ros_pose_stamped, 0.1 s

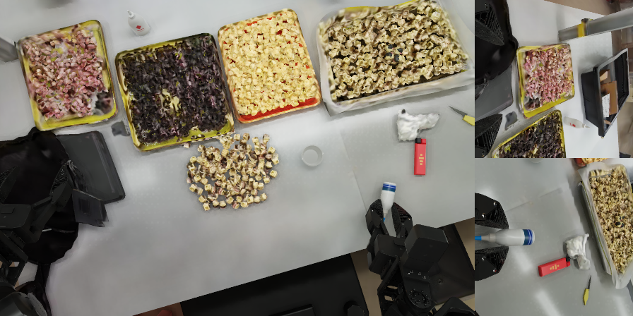R 204 -314 43, 57 -33 -75, -50 -87 0, 24. L 482 326 129, 78 -23 -59, -27 -96 1, 92. Camera 306 -77 861, 10 4 -99, -28 -96 -7
right_pose: {position: {x: 0.2040, y: -0.3140, z: 0.0434}, orientation: {x: 0.904, y: -0.240, z: 0.341, w: 0.090}}
right_gripper: {position: 0.0244}
left_pose: {position: {x: 0.4816, y: 0.3258, z: 0.1291}, orientation: {x: 0.883, y: -0.119, z: 0.449, w: 0.069}}
left_gripper: {position: 0.0924}

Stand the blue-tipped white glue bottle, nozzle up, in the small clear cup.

right_pose: {position: {x: 0.2040, y: -0.3161, z: 0.0620}, orientation: {x: 0.904, y: -0.242, z: 0.341, w: 0.092}}
right_gripper: {position: 0.0118}
